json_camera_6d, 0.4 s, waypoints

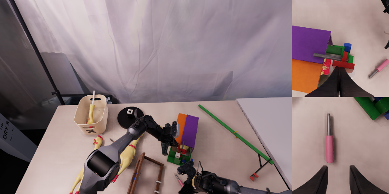R 211 422 736, -5 53 85, 88 -37 28, 27. L 150 241 773, 70 57 43, -18 72 -67, 0. Camera 894, -2 -70 -71
{"right": {"position": [0.211, 0.422, 0.736], "rotation": [-0.465, -0.764, 0.447, 0.884, -0.373, 0.281], "gripper": 0.027}, "left": {"position": [0.150, 0.241, 0.773], "rotation": [0.692, -0.396, -0.603, -0.177, 0.717, -0.674], "gripper": 0.000}}

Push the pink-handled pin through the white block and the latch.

{"right": {"position": [0.193, 0.421, 0.732], "rotation": [-0.483, -0.777, 0.403, 0.868, -0.365, 0.337], "gripper": 0.028}, "left": {"position": [0.150, 0.241, 0.773], "rotation": [0.700, -0.397, -0.593, -0.176, 0.710, -0.682], "gripper": 0.000}}
